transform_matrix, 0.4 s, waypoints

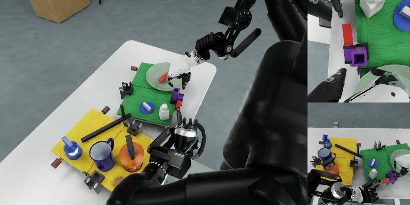R 333 -169 80, -7 11 -99, 98 20 -5, 40, tips -17 114 200, -17 170 214, -29 117 165, -49 121 160, -70 124 156. L 277 -78 48, 62 -78 -4, -14 -6 -99, 34, tips 19 103 206, 21 168 209, 30 114 157, 51 119 153, 72 124 149. Camera 112 398 697, 33 -55 -77, -86 -51 0
right matrix: -0.188 0.979 -0.072 0.333 0.975 0.195 0.108 -0.169 0.120 -0.050 -0.992 0.080; gripper: 0.040; thumb: -0.017 0.114 0.200; index: -0.017 0.170 0.214; middle: -0.029 0.117 0.165; ring: -0.049 0.121 0.160; little: -0.070 0.124 0.156
left matrix: -0.771 -0.144 0.620 0.277 -0.618 -0.065 -0.784 -0.078 0.153 -0.987 -0.039 0.048; gripper: 0.034; thumb: 0.019 0.103 0.206; index: 0.021 0.168 0.209; middle: 0.030 0.114 0.157; ring: 0.051 0.119 0.153; little: 0.072 0.124 0.149

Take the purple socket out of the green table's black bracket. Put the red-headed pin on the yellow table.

right matrix: -0.208 0.976 -0.061 0.336 0.971 0.214 0.104 -0.164 0.114 -0.037 -0.993 0.084; gripper: 0.044; thumb: -0.017 0.115 0.200
left matrix: -0.790 -0.133 0.598 0.276 -0.599 -0.038 -0.800 -0.084 0.129 -0.990 -0.050 0.039; gripper: 0.041; thumb: 0.020 0.104 0.206
